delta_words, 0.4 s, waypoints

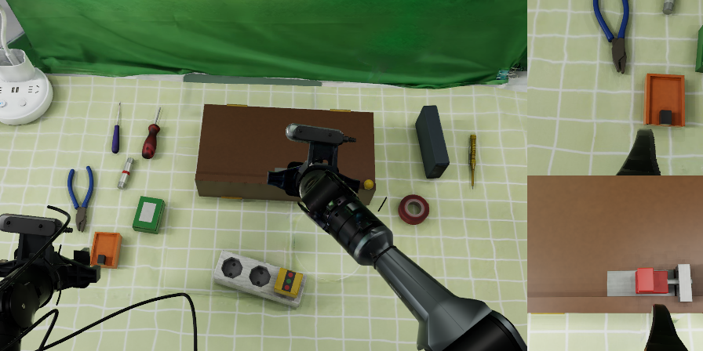R 74 880 406, -6 84 54, 99 10 -5, 30. L -304 852 258, 4 82 57, 100 0 -6, 57. Camera 1027, 0 91 42, 100 0 0

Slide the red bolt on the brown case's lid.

R left 19 down 1 away 9 tipaway 0 close 1 L right 0 open 1
